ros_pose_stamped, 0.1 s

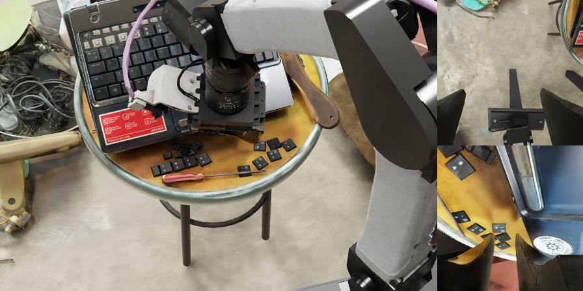R 273 -137 33, 6 1 -100, 96 -28 5, 23. L 277 280 317, 47 2 -88, 3 -100 0, 87. Camera -120 4 713, 48 -12 -87, -23 -97 0
right_pose: {position: {x: 0.2730, y: -0.1368, z: 0.0325}, orientation: {x: 0.798, y: 0.601, z: 0.025, w: 0.015}}
right_gripper: {position: 0.0234}
left_pose: {position: {x: 0.2767, y: 0.2799, z: 0.3172}, orientation: {x: -0.969, y: -0.015, z: -0.245, w: 0.005}}
left_gripper: {position: 0.0870}

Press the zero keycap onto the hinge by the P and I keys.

right_pose: {position: {x: 0.2717, y: -0.1382, z: 0.0294}, orientation: {x: 0.802, y: 0.597, z: 0.021, w: 0.008}}
right_gripper: {position: 0.0226}
left_pose: {position: {x: 0.2767, y: 0.2799, z: 0.3174}, orientation: {x: -0.969, y: -0.015, z: -0.245, w: 0.005}}
